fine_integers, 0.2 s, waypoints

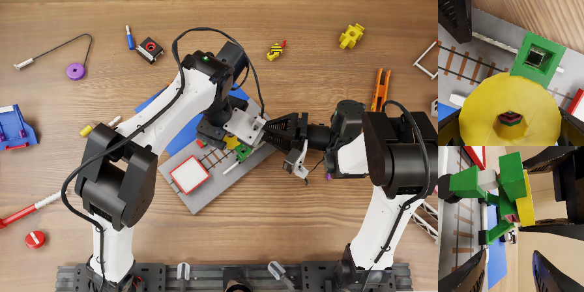R 327 -82 79, 18 98 -8, 23 4 97, 40. L 317 6 95, -12 -22 -97, -87 49 0, 68. Camera 29 21 890, 31 1 -95, -1 -100 -1
32673,-8226,7863,-4534,-22464,-21078,4041,31713,600,9485,14676,-25167,1952,6842

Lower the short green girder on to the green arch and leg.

32643,-8208,7854,-4511,-22451,-21080,4092,31494,1070,8593,14661,-25132,1911,2708
